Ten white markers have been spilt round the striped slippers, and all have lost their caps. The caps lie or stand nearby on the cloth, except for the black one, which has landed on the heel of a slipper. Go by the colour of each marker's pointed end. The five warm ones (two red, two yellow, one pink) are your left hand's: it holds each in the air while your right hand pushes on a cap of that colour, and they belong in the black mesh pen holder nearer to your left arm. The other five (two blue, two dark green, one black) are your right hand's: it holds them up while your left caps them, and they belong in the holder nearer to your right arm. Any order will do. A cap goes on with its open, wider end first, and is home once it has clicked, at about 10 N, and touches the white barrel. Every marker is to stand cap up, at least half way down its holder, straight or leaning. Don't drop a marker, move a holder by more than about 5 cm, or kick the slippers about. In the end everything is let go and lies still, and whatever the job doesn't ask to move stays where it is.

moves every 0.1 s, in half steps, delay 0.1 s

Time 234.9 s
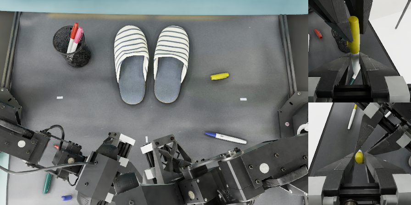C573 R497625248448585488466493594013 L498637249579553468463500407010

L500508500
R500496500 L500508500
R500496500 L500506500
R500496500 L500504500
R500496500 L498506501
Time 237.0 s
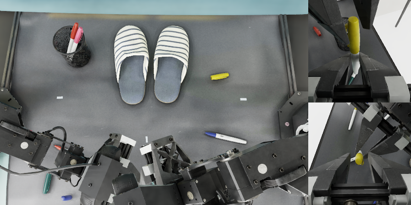C573 R497625247448584487466493594027 L498639249578554469463499407010

R504500502 L498494501
R502498503 L500492500
R502498503 L500492500
R509490504 L500494500
R514478504 L500494500
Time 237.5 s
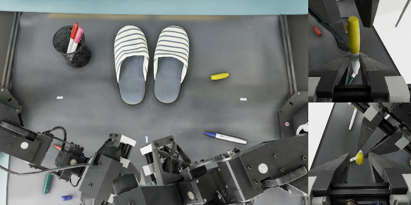C573 R497625247448584487466493594027 L498639249578554469463499407010

R526462508 L498494501
R532450511 L498496501
R543464522501502497500 L488494519501498502491
R550486531500506493500 L477496536502494503491
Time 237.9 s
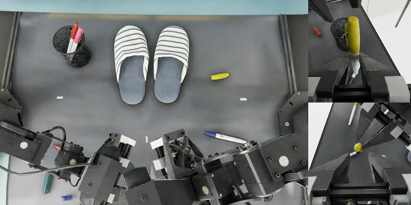C573 R502620249449585488466493594027 L498638249578554469463499407010

R549516536501508486500 L468498560501488506491
R542534536500510479500 L465500576501484506491
R531540533500510479500 L468502572501486506491
R527542531500510479500 L466502573501484506491
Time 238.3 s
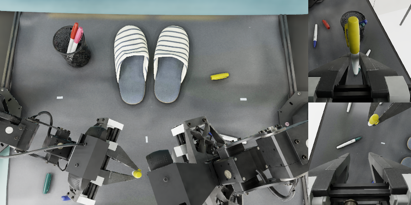C573 R511621254455589489469495595027 L492637258579556474468500405010

R525542527501510481500 L464506574502484508491
R525542527501510481500 L464506581501482509491
R516532521501508486500 L474506559500486507491
R516534521500510484506 L474508559500486507491
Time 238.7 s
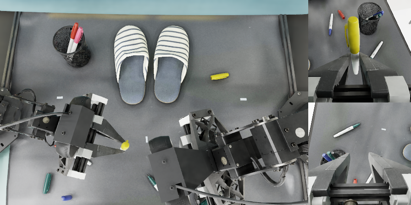C573 R516627259464593492473498596027 L486636272579558482479500402010

R517538522500510484506 L470510564502484508491
R522544526499512482500 L466510577501480509491
R516534521499508487500 L476510558500484507491
R518536520500508484500 L476510558500482507491
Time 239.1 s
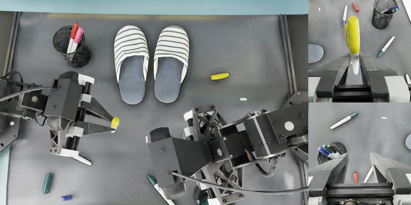C573 R519632262471595493477500597033 L481636282579560489486500401010

R519540521499510482500 L470512564501482509491
R521546525500512479500 L466512577501478509491
R515538519500510484500 L475512561500482507491
R515538519500510484500 L476512558500482507491
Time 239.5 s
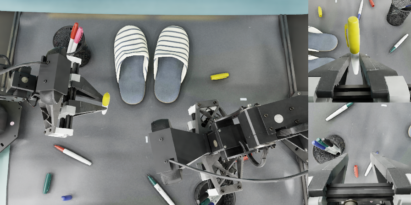C573 R522637266478597494482502598033 L476636293579562498497499400010

R518546520501510481500 L470516564499480510491
R521552525500512479500 L464514578499474510491
R514542517500510484500 L474514559501480509491
R514546517501510481500 L476516558499480510491
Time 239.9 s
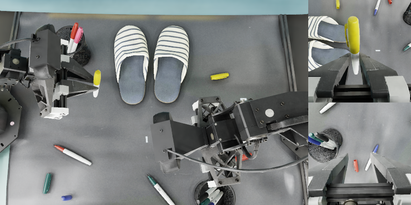C573 R525642269485599494487504599033 L471636303577564507509499400010

R518552520501510478500 L472518563499478510491
R520558523500512477500 L465516580497472511491
R514546520501510481500 L474516559498478508491
R514548517501510481500 L473518557496478509491
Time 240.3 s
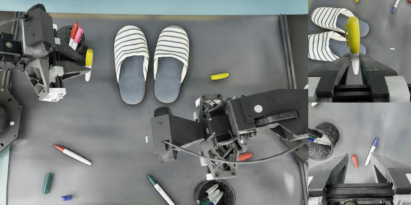C573 R529648272494600495493505600033 L466636316573566518524500403010

R517554518500512479500 L470518564496476509491
R520560523500514477500 L464520578496472509491
R514546517501510481500 L474520559496478509491
R514548517500510479500 L473520557496478509491
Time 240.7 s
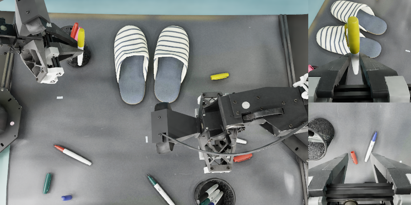C573 R531653275501600495498505600033 L461637325569568526536500407010

R519552517499510478500 L471522561496476509491
R522560522499514475500 L463522577494470510491
R519548517501512481500 L474522559495478507491
R518548515501510481500 L474528554493478508491
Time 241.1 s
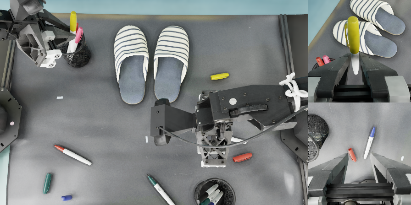C573 R534659277509599494504506600033 L455638336563570535548500412010

R519552517500510479500 L472534560495478507491
R522560518499514475500 L465540571493472508491
R516546516501512481500 L473536553492478507491
R518548515501510481500 L478556534494486506491
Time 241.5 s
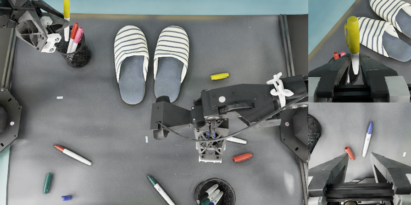C573 R537666280518598493511505599033 L450642347555572542561500421010

R520554514499512478500 L478576522494490506491
R523560517499514475500 L474592519495490507491
R517546513501510481500 L480568514494492506491
R516544512499510482500 L486568504496496505491
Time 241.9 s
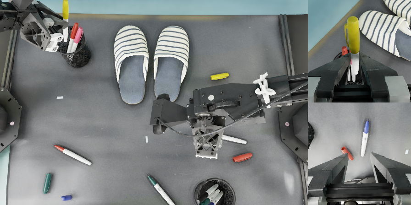C573 R539672282525596492516504599033 L447651349553573544564500423010

R517546509500510479500 L489572497496498505491
R519548510500510479500 L487574494496498505491
R518542508501508481500 L490564494496498505491
R516532507500506484500 L491548496496498505491
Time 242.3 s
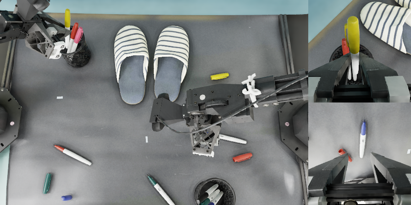C573 R540677283532594490520503598033 L445660349552573544565500424010

R513528506499506487500 L492542498496498505491
R514528504499506487500 L494542497495498503491
R513526502499506487500 L494540497495498503491
R513526502499504487500 L493538495495498503491
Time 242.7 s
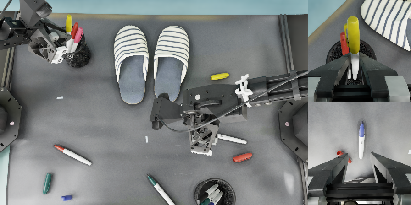C573 R541680284535593489522503597033 L445665349552573544565500424010

R513524502500504488500 L492534498496498505491
R511522503500504488500 L492534498496498505491
R513522502500504488500 L494534497496500505491
R511520503500504488500 L494532497496500505491
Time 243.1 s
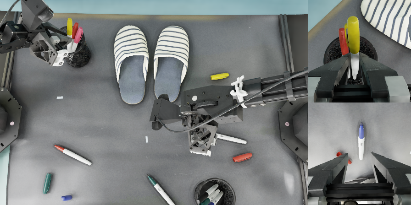C573 R542682284538592489524502597033 L444668348552573544565500424010

R509516504499504491500 L494526497496498505491
R508512502500502493500 L493520500496498505491
R508512502500502493500 L495518499496498505491
R508510502500502493500 L495518499495498503491
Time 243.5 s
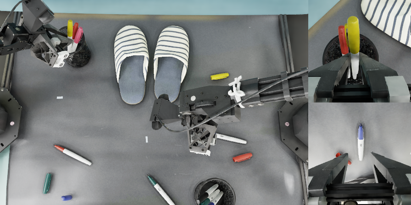C573 R542683284539592489524502597033 L444669348552573544565500424010

R508512502500502493500 L495518499496500505491
R505508501 L495514499
R505506501 L496508498
L499506498
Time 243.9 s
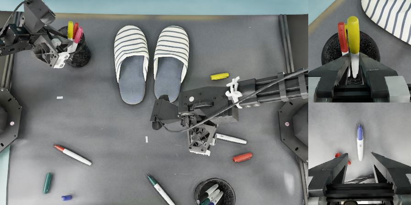C573 R543684284541590489525501597033 L443671348551575543565500424010

hold
hold
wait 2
L500500500500500500514
L500500500500500500512
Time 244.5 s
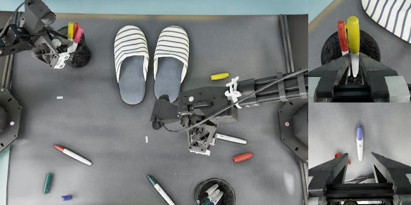C573 R543684285541590489525501597033 L443671348550575543565500424011

L500500500500500500509
hold
hold
hold
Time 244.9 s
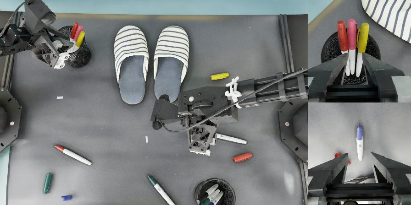C573 R543684285541590489525501597033 L443671348550575543565500424020

L494488494
L490476490
L480456481
L473442474
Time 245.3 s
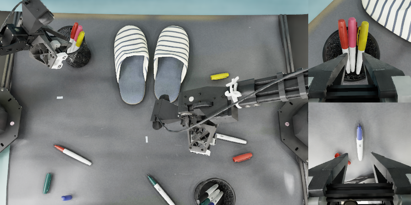C573 R543684285541590489525501597033 L441668346550575543565500424020

L471436461500504500500
L474436451498508501500
L483448434498516504500
L491458424498522504500
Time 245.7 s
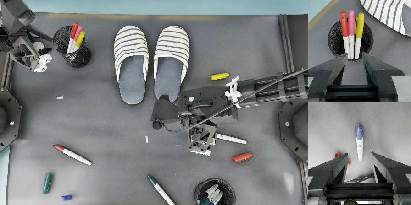C573 R543684285541590489525501597033 L436660340550576541564500423020

L499470447499518503500
L503478445499522503508
L502482436499526503508
L504484447499522503505
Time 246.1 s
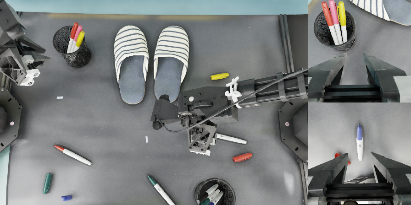C573 R543684285541590489525501597033 L434656329552578534555500416025

L504490442499526503500
L503494434499530503500
L503496445499526503500
L503500438500530504505
